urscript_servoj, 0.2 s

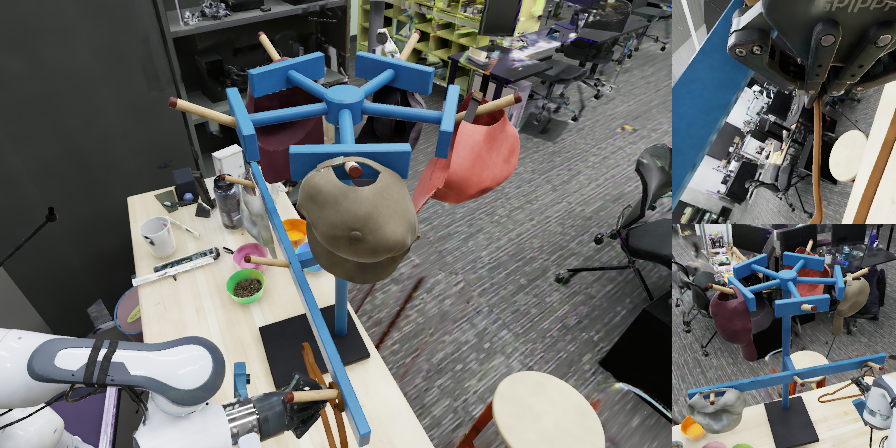R joints 49 -13 -66 -118 89 158 -44, 662 -220 263, 94 17 -31, -21 -44 -87, 6. Camera 552 -579 1039, 23 71 -67, 95 -31 0
servoj([0.8616, -0.2276, -1.1591, -2.0631, 1.5556, 2.7614, -0.7693])
rq_move(237)

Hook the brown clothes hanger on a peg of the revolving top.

servoj([0.8358, -0.2648, -1.1203, -2.0777, 1.5109, 2.7878, -0.7426])
rq_move(254)
